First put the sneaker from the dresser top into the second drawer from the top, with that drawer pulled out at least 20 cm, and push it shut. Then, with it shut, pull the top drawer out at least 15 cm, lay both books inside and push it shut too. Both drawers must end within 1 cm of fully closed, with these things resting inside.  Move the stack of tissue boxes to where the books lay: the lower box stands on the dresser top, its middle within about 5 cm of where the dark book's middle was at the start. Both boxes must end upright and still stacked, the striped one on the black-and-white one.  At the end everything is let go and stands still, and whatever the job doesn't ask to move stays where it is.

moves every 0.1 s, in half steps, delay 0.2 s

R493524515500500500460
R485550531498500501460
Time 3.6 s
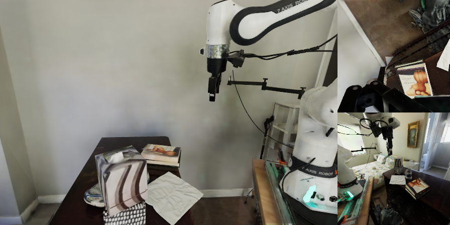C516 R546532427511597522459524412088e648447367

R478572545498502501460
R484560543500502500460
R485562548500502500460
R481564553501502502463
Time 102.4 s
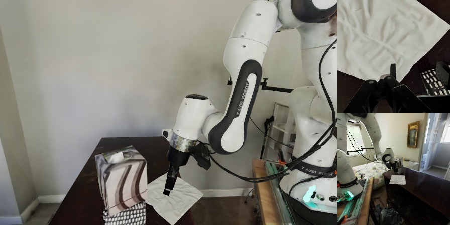C516 R497608375476597500488497401061e579456379

R495514462506468508500
R496514471506472505500
R494514477505476504500
R493514487505480504500
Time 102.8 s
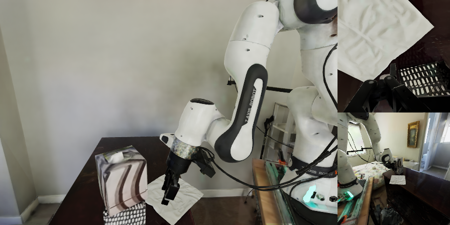C516 R495608365470595497503497400061e577458376

R494514495505482504500
R497514500506484501500
R498512501506484501500
R500512503506486501500
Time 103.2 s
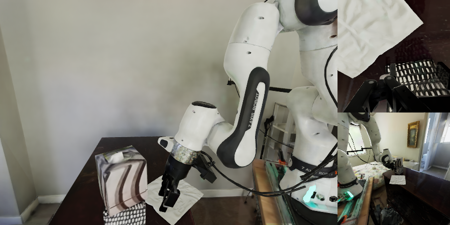C516 R493609359467594495510498401061e575459373

R500510503506486501500
R501512504506486501500
R503512510504488499500
R505512516504490499500
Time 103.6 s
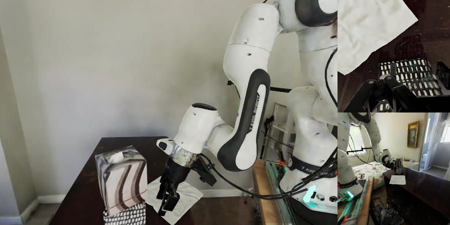C516 R491609356466594494513498401061e574460372

R505510521504492499500
R506510523506492498500
R508508521505492496500
R508508521505492496500
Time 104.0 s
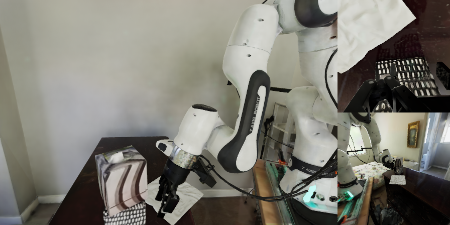C516 R491609355465593493515498401061e574461372

R506508523503494498500
R507506520
R507504513
R505502504
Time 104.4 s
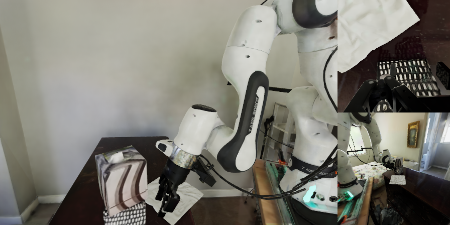C516 R491610357466594493518499402061e573461373

R505500496
R505498496
R505498496
R505498496
R504498499
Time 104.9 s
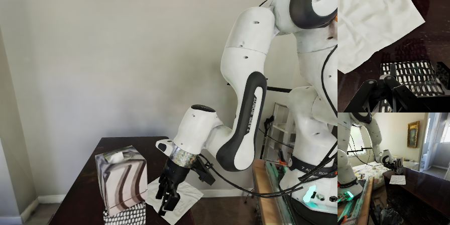C516 R491610358466594494518500402061e573461373

R504498499
R504498502
R504498502
hold
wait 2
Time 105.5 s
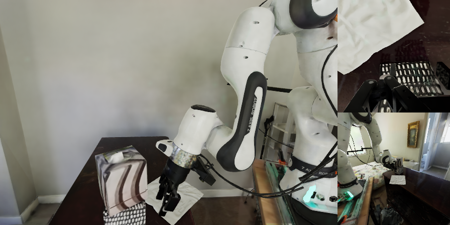C516 R491611358466594493518500402061e573461374

hold
hold
hold
hold
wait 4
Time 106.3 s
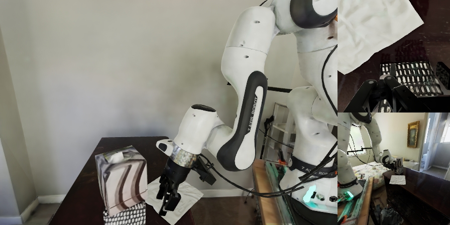C516 R492610358466594493518500402061e573461374

hold
R487528502499498506500
R474554504499496513500
R467564506499496516500
R456578507497494517500
R443580507498494518500
R434566504501494514500
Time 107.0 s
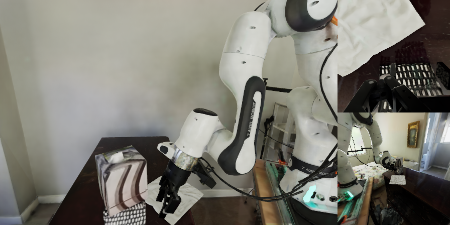C516 R491614358464593492518499402061e570464373

R433552499501494512500
R428538495501494509500
R425526492501496509500
R417522488500496507500
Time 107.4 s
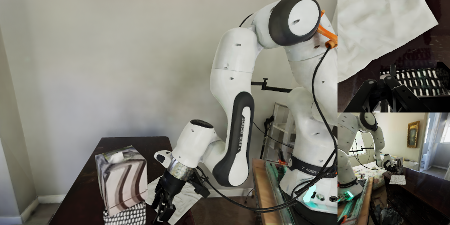C516 R486621358460591491519499402061e563471373

R411522486501496504500
R404522483
R396520482
R401522483
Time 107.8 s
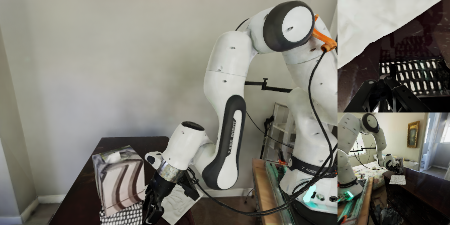C516 R477621357458590491519499402061e560475372

R411524483501496504500
R446524490
R476522495
R513516498502498499500
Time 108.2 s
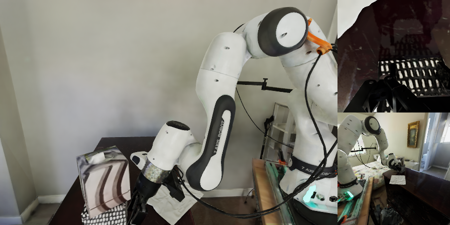C516 R466621355458590491519499402062e558478373

R536508499502502496500
R555498490501516487500
R566486479502528479500
R559476465500540476500
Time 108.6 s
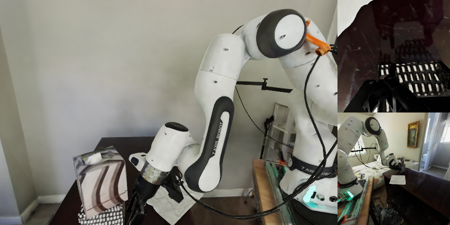C516 R467622355459591491518499402062e558478372

R548468453498544477500
R536472447496548481500
R525478450495552484500
R515486452497554485500
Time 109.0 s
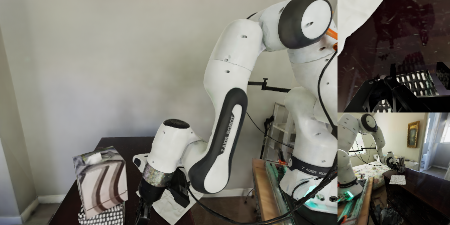C516 R475619349470595496500496400062e563473365

R504488450496554488500
R488490449497554492500
R477490448498554497500
R466492450500554500500
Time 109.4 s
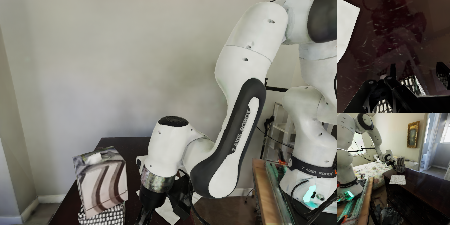C516 R479616341478598500474494404062e569470356

R458496452502556503500
R447502454503556508500
R440508455505556511500
R432510458508554514500
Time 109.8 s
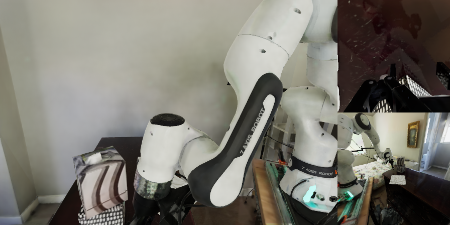C516 R478612333481598504448493415062e572470348

R429510460512552516500
R424510463516552518500
R421508466518552519500
R419508470520550520500
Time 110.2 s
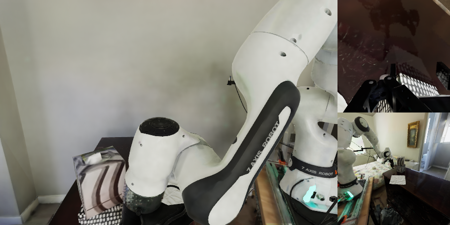C516 R473611328479597512427492432062e574475339

R417508474522548521500
R430508479518532519500
R432508480520528518500
R436508482519526516500
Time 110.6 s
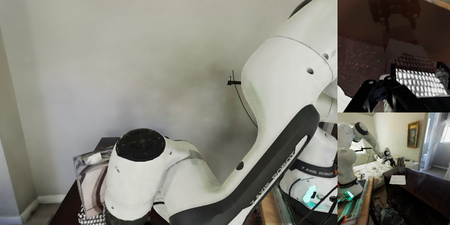C516 R466610325479595525412492453062e576483329

R438504483519526516500
R447504481515518514500
R450504479515514514500
R455504478514512512500
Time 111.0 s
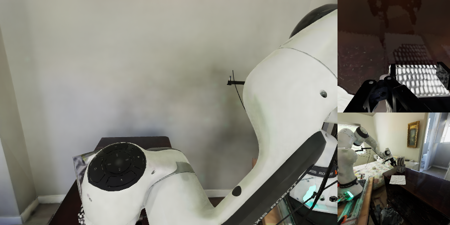C516 R461611325479592534406492466062e575491324

R455502478515514514500
R455502478515514514500
R455502478515514514500e485568483
R461504476514508512500
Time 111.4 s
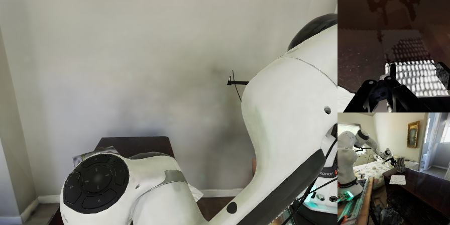C516 R458610325481590540404490475062e574496322

R465504479510502510500
R468504483509498509500
R471504487509496509500
R473502487507496507500
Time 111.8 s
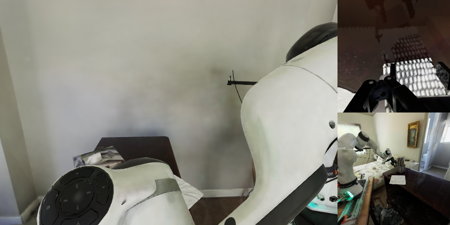C516 R456610324481588544402489481062e573500321

R475502486507496507500
R478502486506496505500
R485502489505498504500
R491500494
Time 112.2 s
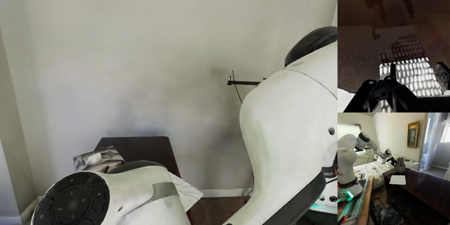C516 R454611323479587546403487480062e572503321

R496498498
hold
hold
R503498500
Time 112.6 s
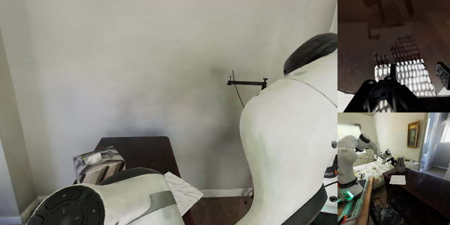C516 R452611322478585547403487479062e572505320

R503498500
R504500499
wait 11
R507524517503500493500
R509550533508498484500
R507556537510498483500
R496560545511496487500
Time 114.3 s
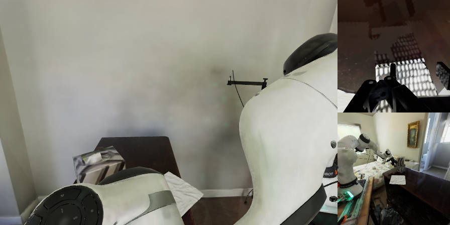C516 R454613324481586548402490481062e571506321

R487562547511494492500
R480552544508492501500
R478540541504492509500
R471526538502490516500
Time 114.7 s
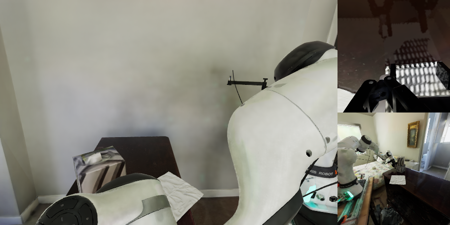C516 R456619330487585551402495482062e569508322

R473516544501490519500
R475508558502488513500
R478502568503486508500
R474498580504486505500
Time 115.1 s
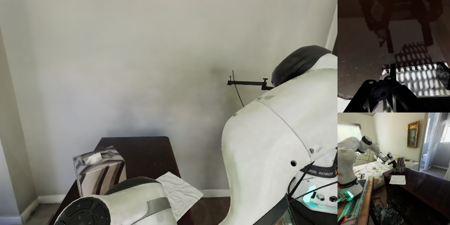C516 R453624335482584550402491480062e568510322

R468494592504486502500
R472492574503488500500
R467492581501494502500
R461492583501500504500
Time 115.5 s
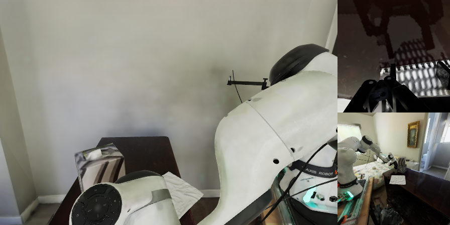C516 R451625345479584550403489477062e567509324

R466492566
R459492574500508507500
R453494578500516510500
R456494562500514510500
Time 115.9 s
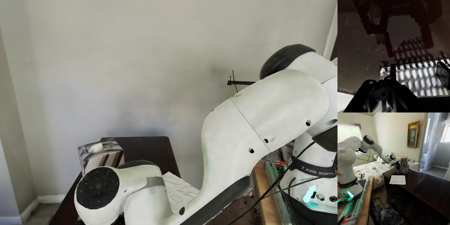C516 R448624355480584551403489480062e563509328

R450496568501524514500
R448500572502534516500
R448504582505544516500
R450510591505548516500
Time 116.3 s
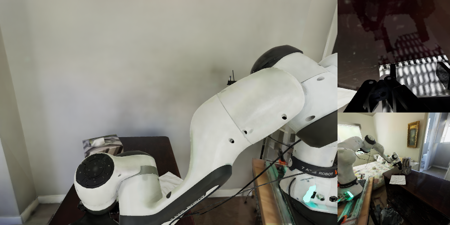C516 R444622365482584552402484490062e560510332

R456514593505550514500
R463518596505550511500
R475518595505548506500
R484520593505546504500
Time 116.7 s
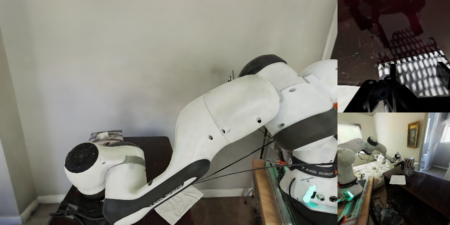C516 R440620379491583556404479516062e555515338

R485520565504532502500
R493522562504528502500e475550558
R502522565504526502500
R504522549504520502500
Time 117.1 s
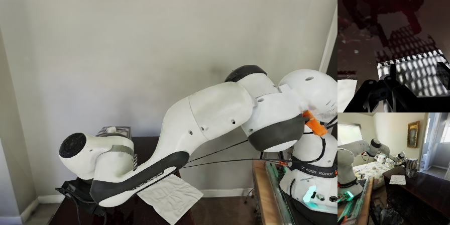C516 R440620393504582557410478538062e549520348

R512522558504520502500
R521520564503520500500
R519520550503514500500
R528520559496514498500
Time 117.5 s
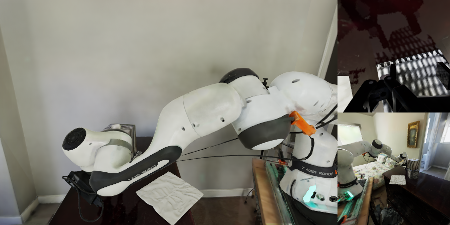C516 R442620402510582556416477549062e547522353

R538520564490514497500
R535518551490512497500
R543516556485510496500
R548514556482508496500
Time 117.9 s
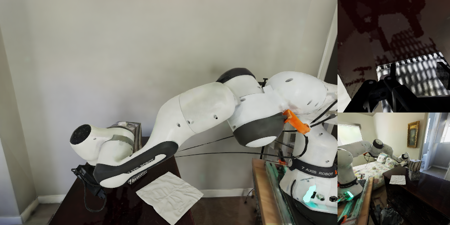C516 R446622411515582555420478555062e546522357

R539514541483504497500
R544514547480504497500e499452523
R549514551477502499500e500448527
R539512541480500500500
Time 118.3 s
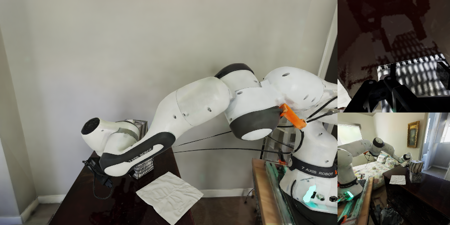C516 R452622420521584550423482562062e546518360

R548508549482500498500
R553510553479500498500
R544512540483500500500
R548512546480500500500
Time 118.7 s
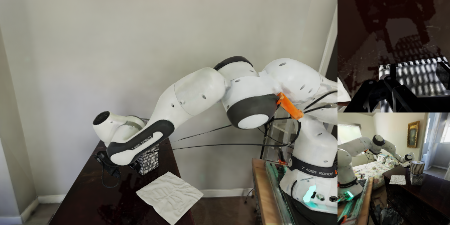C516 R458622428524587543425488565062e545513364

R553512553478500501500
R543512543481500501500
R547512548482500503500
R549510551485500503500
